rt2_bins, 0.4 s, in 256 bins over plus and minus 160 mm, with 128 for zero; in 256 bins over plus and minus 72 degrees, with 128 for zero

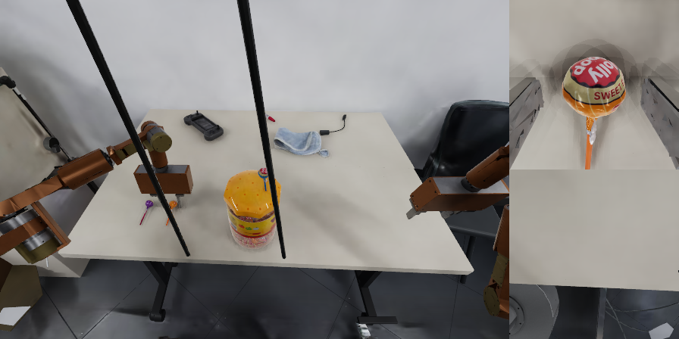R 489 -456 148, 19 0 -98, 2 -100 0, 84. L 620 277 19, -12 1 -99, -1 -100 0, 46. Base. Camera 121 0 679, 71 0 -70, 0 -100 0

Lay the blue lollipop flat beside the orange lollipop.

0 128 128 128 128 128 128 0 127 125 137 128 128 127 115 128 128 128
